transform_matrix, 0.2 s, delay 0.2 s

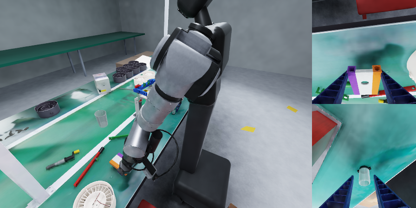R 129 -5 29, -14 22 -97, -87 -49 1, 41. L 122 515 46, 26 -2 -97, 9 100 0, 64. Camera -163 769 644, 41 -72 -56, -87 -50 0
right matrix: 0.472 -0.871 -0.136 0.129 -0.842 -0.491 0.224 -0.005 -0.262 0.009 -0.965 0.029; gripper: 0.041
left matrix: -0.963 0.090 0.256 0.122 0.087 0.996 -0.022 0.515 -0.256 0.001 -0.967 0.046; gripper: 0.064

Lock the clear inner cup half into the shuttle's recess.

right matrix: 0.478 -0.868 -0.137 0.127 -0.839 -0.497 0.222 -0.005 -0.261 0.009 -0.965 0.028; gripper: 0.000
left matrix: -0.963 0.091 0.254 0.122 0.088 0.996 -0.022 0.515 -0.255 0.001 -0.967 0.046; gripper: 0.023
